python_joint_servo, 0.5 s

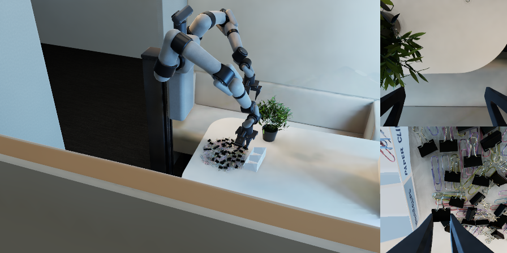R joints -68 0 -116 -66 -113 -37 10, 393 -23 55, 0 1 -100, -99 16 0, 18. L joints -53 74 -75 -141 -8 59 -58, 341 192 224, -2 2 -100, -100 -3 2, 89. Torso joints 680. Base. Camera 642 -1595 1248, -27 78 -56, 94 33 0
right.servo_j([-1.195, 0.003, -2.019, -1.159, -1.969, -0.642, 0.178])
right.gripper.move(0.018)
left.servo_j([-0.927, 1.286, -1.308, -2.464, -0.133, 1.032, -1.016])
left.gripper.move(0.089)
torso.move(0.680)
base.move(0.000, 0.000, 0.000)

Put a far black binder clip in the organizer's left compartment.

right.servo_j([-1.212, 0.019, -2.015, -1.179, -1.959, -0.648, 0.168])
right.gripper.move(0.013)
base.move(0.000, 0.000, 0.001)
